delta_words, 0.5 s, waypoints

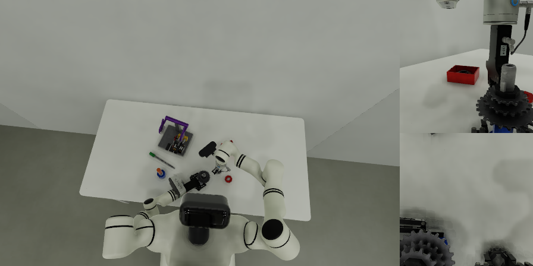R 112 1262 296, 0 100 0, 76 0 65, 27. L 26 1258 249, 79 35 51, 55 0 -84, 43. Camera 1282, 1 92 38, 100 -1 0

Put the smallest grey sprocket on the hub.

R left 40 up 121 near 45 ccw 33 close 27
